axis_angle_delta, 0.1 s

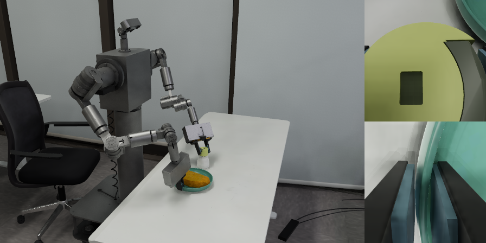R 445 -329 26, 6 24 -97, 25 94 25, 7. L 473 -50 91, 45 -45 -77, -70 -71 1, 46. Camera 951 -1673 877, -33 88 -34, 94 35 0

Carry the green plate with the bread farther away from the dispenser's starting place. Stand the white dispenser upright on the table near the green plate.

right position: 0.0 0.0 0.0; gripper: 0.0
left position: 0.0 0.0 0.0; gripper: 3.5
